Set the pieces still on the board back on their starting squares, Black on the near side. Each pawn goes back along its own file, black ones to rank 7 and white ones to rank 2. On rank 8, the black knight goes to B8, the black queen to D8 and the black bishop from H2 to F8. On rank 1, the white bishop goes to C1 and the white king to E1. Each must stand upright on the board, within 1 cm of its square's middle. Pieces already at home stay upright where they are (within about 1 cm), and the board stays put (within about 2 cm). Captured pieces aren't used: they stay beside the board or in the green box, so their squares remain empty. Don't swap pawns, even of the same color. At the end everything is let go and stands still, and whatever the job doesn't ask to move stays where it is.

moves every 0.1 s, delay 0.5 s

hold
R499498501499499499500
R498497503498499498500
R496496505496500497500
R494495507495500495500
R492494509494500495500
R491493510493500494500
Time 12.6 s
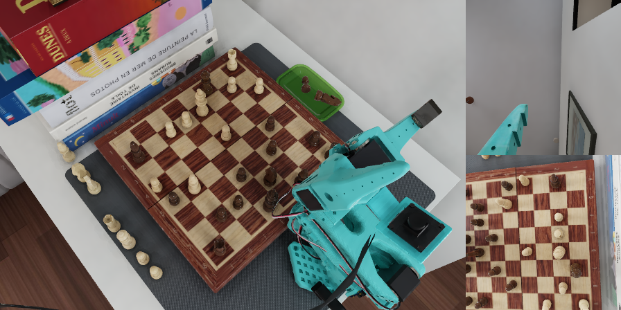C563 R536561283523406473575499566110

R489492512491499492500
R488492514490500491500
R487493514490500491500
R486494516488500490500
R485495518487500489500
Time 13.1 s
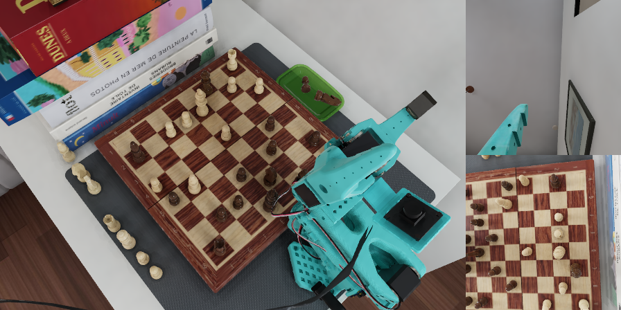C563 R533559286515403481576499566110

R485496518488500489500
R484497519487500489500
R482500521485500487500
R481502522484500487500
R482504522484500487500
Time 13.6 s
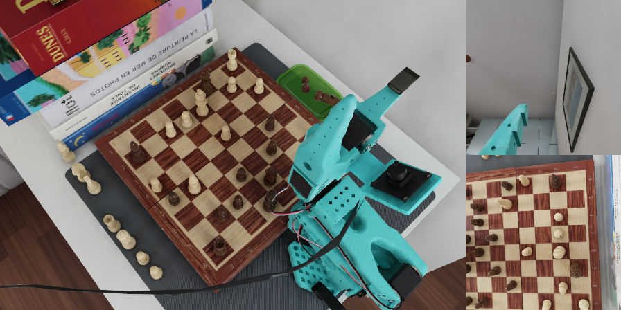C563 R527556294500400500575499566110

R482507522483501486500
R483509522483501486500
R483512521483501486500
R484515521482500485500
R485517520481500485500
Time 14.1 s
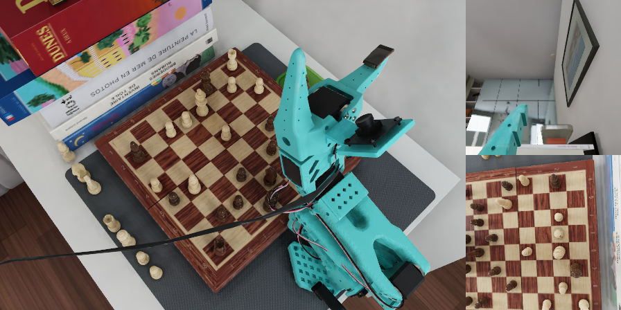C563 R517556306476407528575500566110

R486519518481501485500
R488522516481501485500
R490524515481501485500
R492525513481501485500
R494527511481501485500
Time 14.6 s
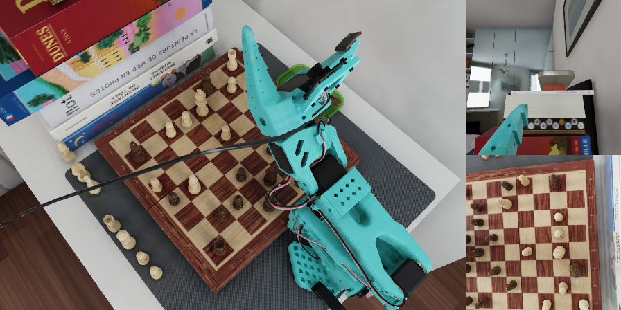C563 R508563317453431555576500565110

R496528508481501485500
R498528506480501485500
R500527503481501486500
R501528501481501486500
R503527499481501486500
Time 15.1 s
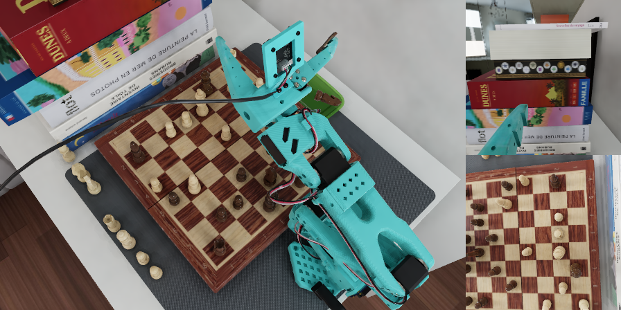C563 R502574324440465572576501564110

R505527496481501486500
R507525494482501487500
R509524493482502487500
R510523491482502487500
R510520490483501488500
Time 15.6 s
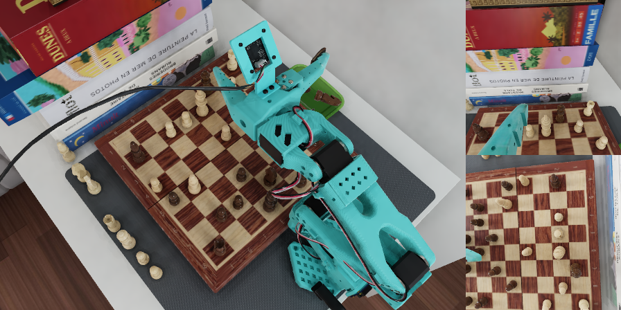C563 R501591327437514577577501563110

R511518489484501488500
R511516487485501489500
R512514487486501490500
R512512487486501490500
R511510487487502491500
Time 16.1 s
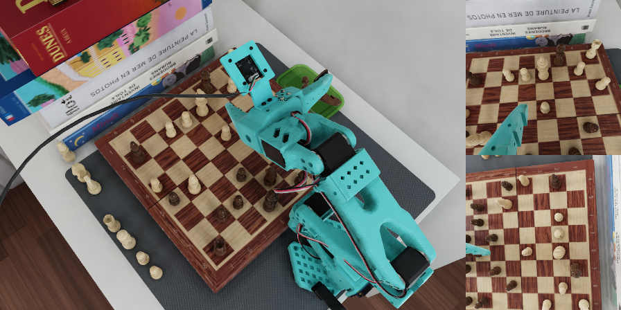C563 R505605323447552566579502562110

R511508488488501492500
R511507488489501492500
R510506489490501493500
R508504490491501494500
R507503491492501495500
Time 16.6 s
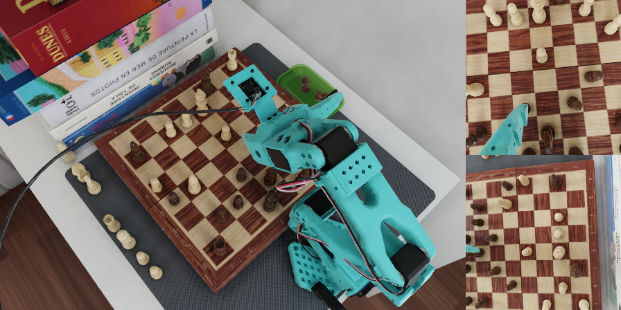C563 R510612316459576551580502560110

R506502493494501496500
R505501494495501497500
R504501495496501497500
R503500497
hold
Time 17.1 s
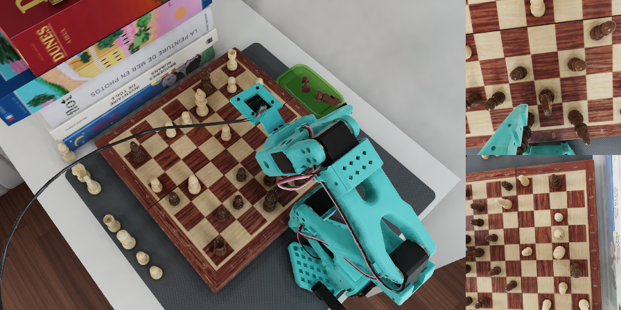C563 R515616310471589536581502559110

hold
hold
hold
hold
hold
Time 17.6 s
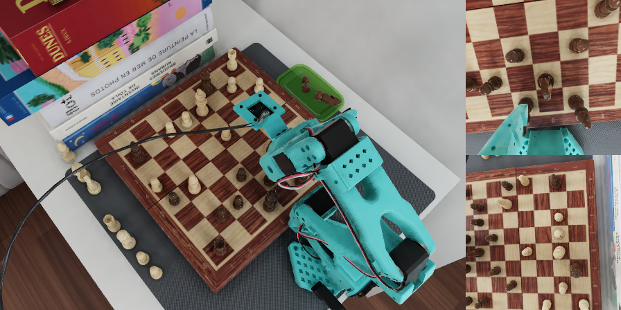C563 R517617308477593529581502559110

R499502500497497496460
R498504501494494493460
R498505501492492491460
R497505500492491491460
R498505499492492492460
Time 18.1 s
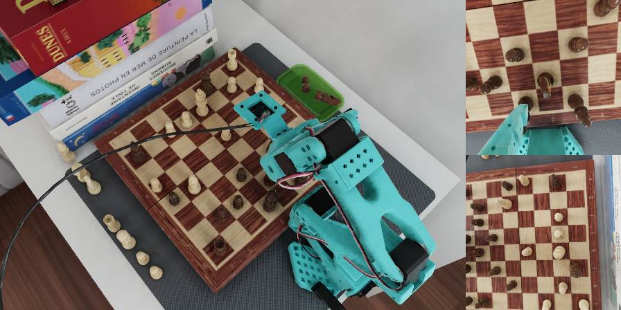C563 R517617308477593529581502559110

R499506499491492492461
R499506499491492491476
R499505499491492492489
R499507499493494494500
R499510499495495496500
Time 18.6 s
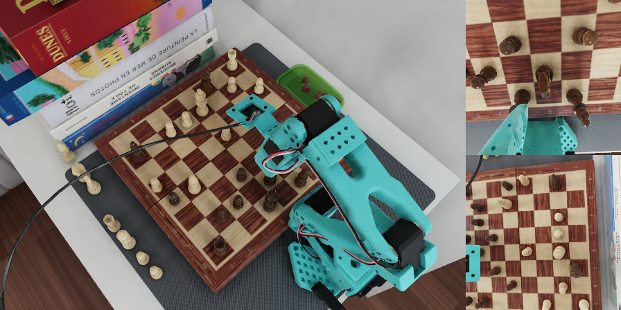C563 R517619307488598515578500563047

R499511499496496497500
R499507499497496498500
R499506499498497499500
R498507500499497499500
R499507499499497499500
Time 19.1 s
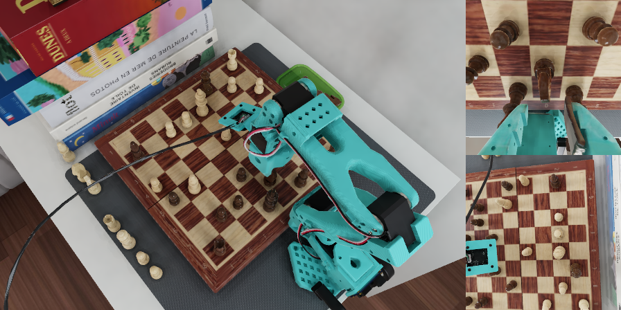C563 R517622307499600500573501569016

R500505500500499500500
R501505501500500500500
R500503501
R500503501500500500500
R501503502
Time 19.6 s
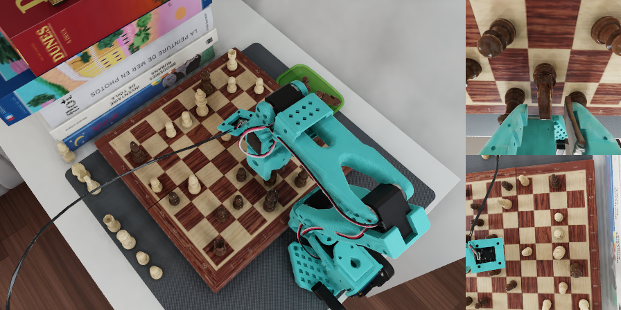C563 R518625307502600496572501570016

R501503501500500500484
R500502500500499500484
R500501500500499500492
R500501500500499500492
R500501500500499500492
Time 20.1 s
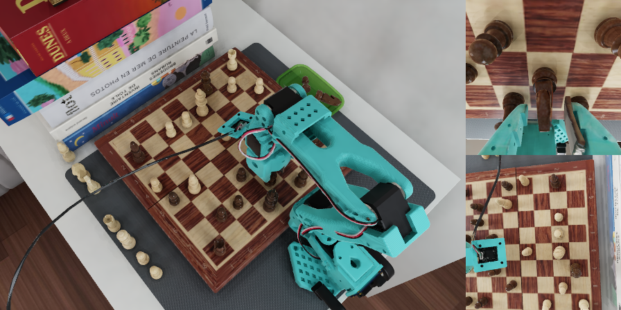C563 R518626307502600496572501569016

R499497501
R499494501
R502492503502504501492
R504490503503509502492
R503493503503506502492
R500497502502502502492
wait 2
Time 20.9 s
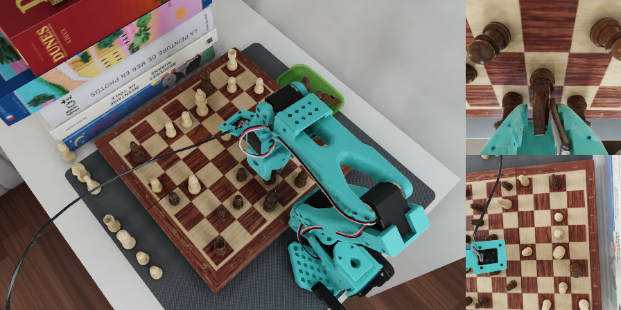C563 R518626308502600496573501568008

R504497503502506501492
R509496505502512501492
R511496506502515501492
R512497506502515502492
R512498507503515502492
R511498508504515502492
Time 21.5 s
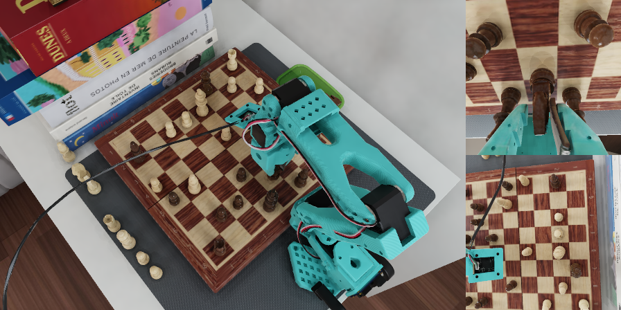C563 R519624308501600497578501562008

R511499506503515501492
R513499504502515501492
R514501501500514500492
R514501499497514500492
R508501498498509500492
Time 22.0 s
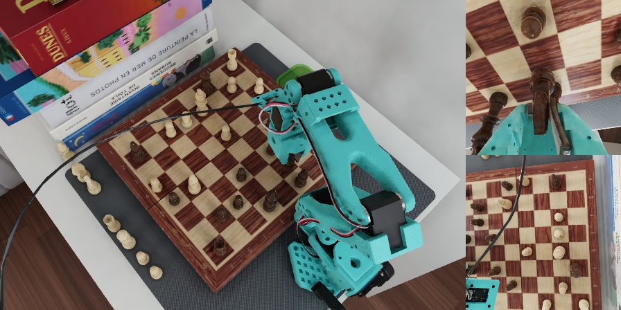C563 R525623311499600499591501540008

R507504498498508500492
R508506497497510500492
R507505498498509500492
R505506498497505500492
R504508500498505500492
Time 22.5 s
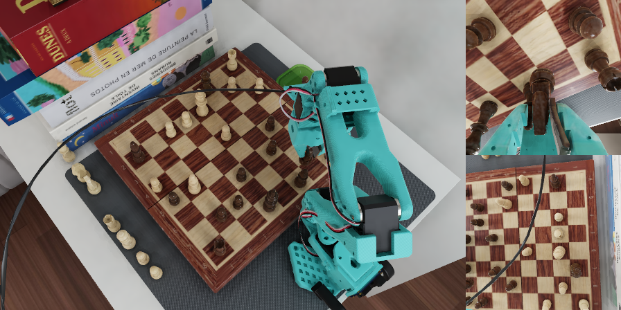C563 R531622312498600500599502517008

R503507500498503500492
R501506499
R500505500
R500504500
R500503500500500500514
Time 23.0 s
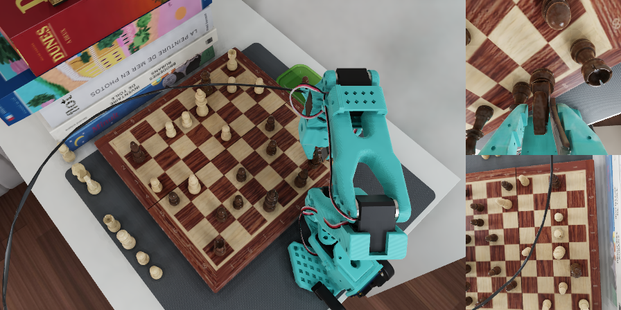C563 R534624311498600497600502504008

R500502500500500500508
R500501501500500500505
hold
hold
hold
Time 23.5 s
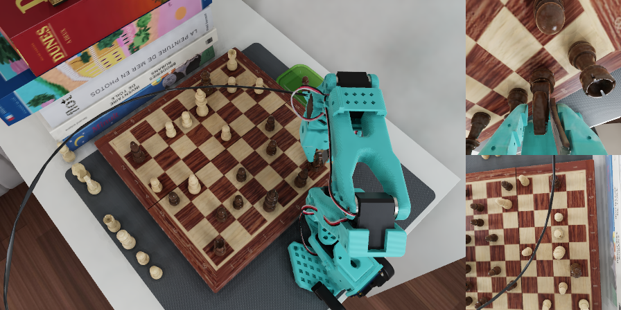C563 R535626311498600495600502502008

R498499501500498500500
R496496501500495500500
R496492500500496500500
R497489500
R499490500505498500504
R499491500510499500500
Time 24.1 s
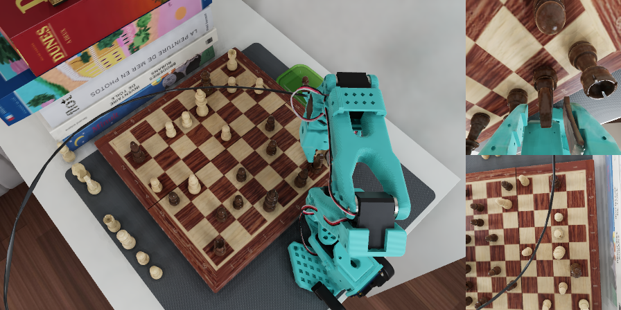C563 R535626311498600495600502502015

R499491500512499501500
R499492500512499501500
R499496499507499500500
R499498499
R499500498
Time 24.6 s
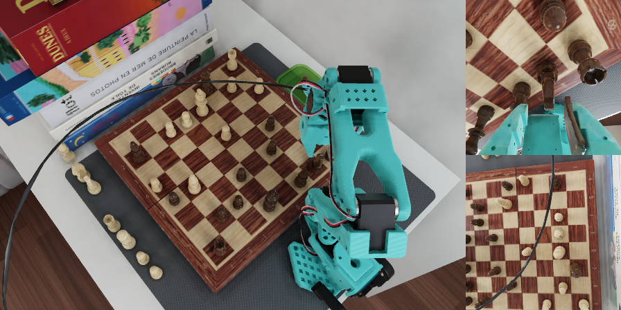C563 R534622312498600500600502503017

hold
hold
R499500498
hold
hold
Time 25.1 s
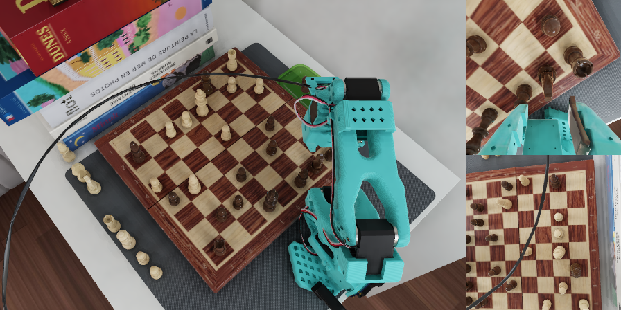C563 R534620312498599513600502503018

hold
R498500501500498500500
R496499505500496500500
R493498510499495500500
R490498516498493500500
R487499520498492500500
R484501522498491500500
R481504522498491499500
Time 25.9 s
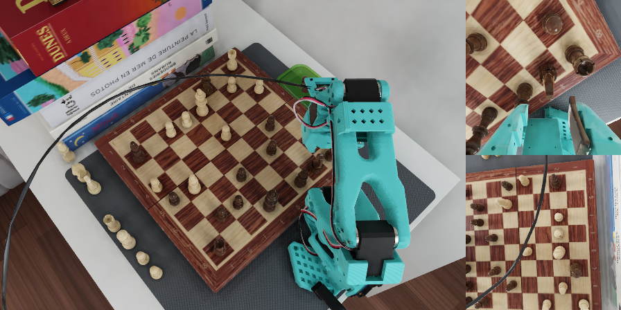C563 R534620312498599513600502504018

R479506521498491499500
R479508519498491499500
R481509516499493499500
R485508512499495500500
R490505508500496500500
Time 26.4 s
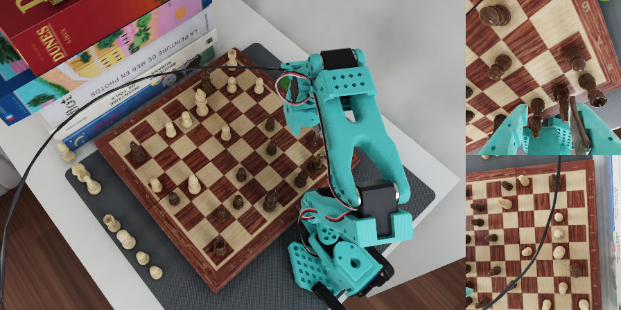C563 R528619320497600509598502518018

R495503504
R498501502
R498500502
R498501502
R499501502
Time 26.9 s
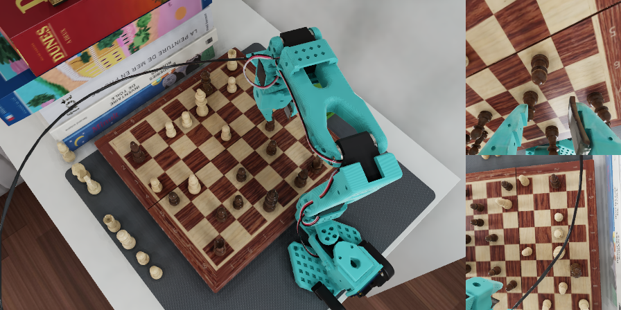C563 R520623327497600505595501530018

R499501502
R499501501
R499501501
R499501501
R499501502
R499500502
R499500502
R499501502
R498501501
R499501502
R499501502
hold
hold
R499501502
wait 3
R499504501499500500500
R499507500
R498508500
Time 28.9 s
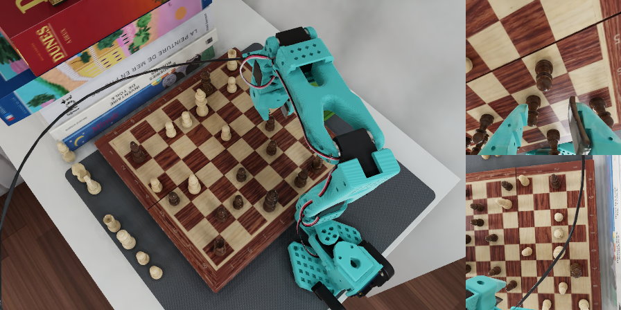C563 R519623328497600506595501531018

R498508501
R499508500
R499508500
R500506500
R502505500499502500500
R504505500499503500500
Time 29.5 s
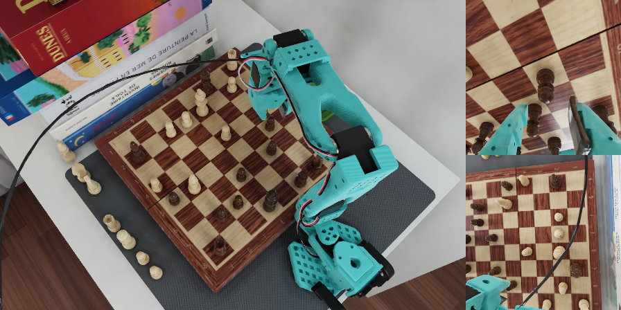C563 R518625329496600507595501531018

R504504500499503500500
R503503499
R504503500
R504502500499502500481
R503501500499502500481
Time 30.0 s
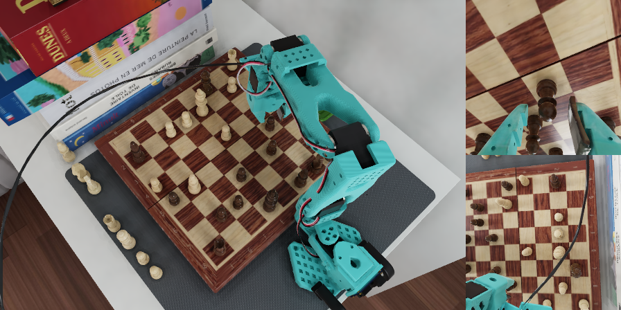C563 R518628329496600507595501530018

R502501500499502500490
R502501500499502500490
R502501500499501500490
R502496500500501500490
R502491501501501500490
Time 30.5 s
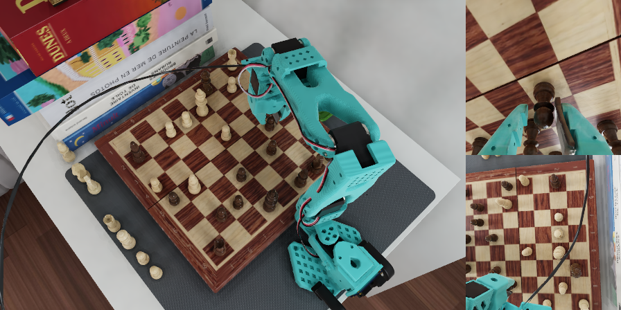C563 R519629329497600507596501529011

R503489500502502501490
R505489498
R504492498
R503497500
R503498500
R502498500
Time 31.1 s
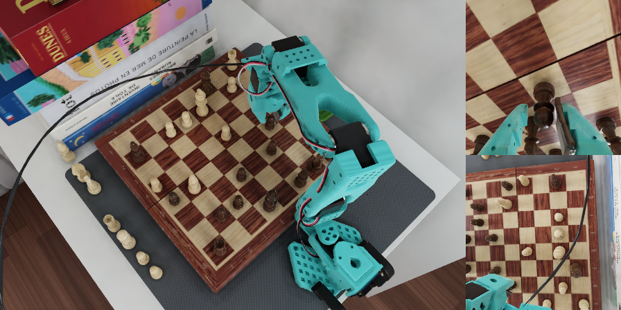C563 R519628330497600506596501529011

R502498500
R502498500
R502498500
R502499500
R502499500
R502498500
R502498500
R502498500
R502499500
R502499500
R502498500
R502498500
R502499500
R502499500
R502498500
R502498500
R502499500
R502499500
R502499500
R502498500
R502498500
R506500495499503500490
R509501490499505500490
R507500492499505500490
R508499493501505500490
R510498491501507501490
R512498490501508501490
